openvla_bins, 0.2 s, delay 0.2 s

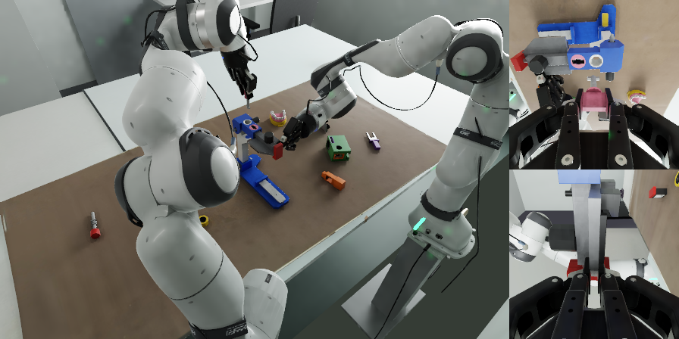R 80 -76 995, -63 53 -56, -1 72 70, 9. L -24 -236 959, 21 59 78, -57 -57 59, 30. Camera 868, 0 -71 -70

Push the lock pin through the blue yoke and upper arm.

128 128 128 128 128 128 0 133 135 129 128 129 127 1
